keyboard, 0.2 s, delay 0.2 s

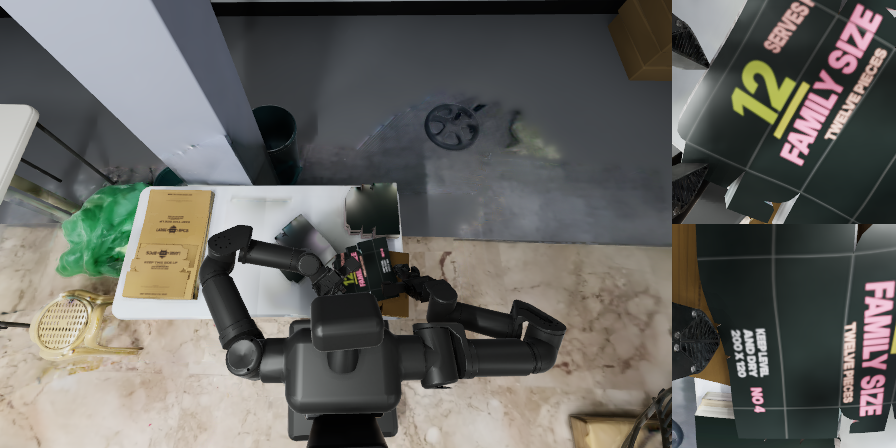R 243 1212 242, -18 87 45, -12 -47 87, 0. L 14 1222 141, 20 98 -4, 64 -17 -75, 84. Camera 1314, 0 94 33, 100 0 0

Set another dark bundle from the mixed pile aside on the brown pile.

R> d12 s8 e2 L> d10 f1 s3 e2 x2
